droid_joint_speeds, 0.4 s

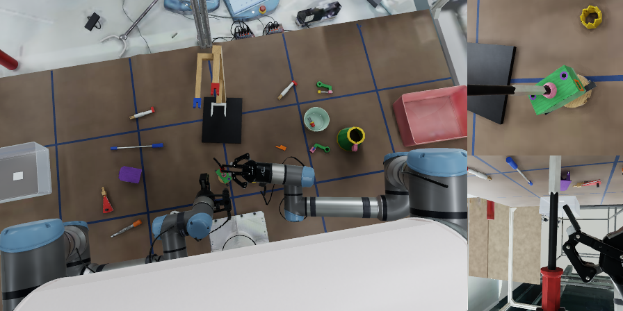R joints 13 -68 94 15 83 -171, 301 4 296, 28 96 0, -96 28 1, 16. L joints -2 -116 -123 -84 -61 5, 266 86 159, 49 -10 -87, -87 1 -49, 83. Camera 155 -8 1347, 18 -3 -98, -18 -98 -1

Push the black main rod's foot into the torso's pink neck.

[0.00, 0.01, -0.03, 0.02, 0.00, 0.00, 1.00, 0.00, 0.00, 0.00, 0.00, 0.00, 0.00, 0.06]
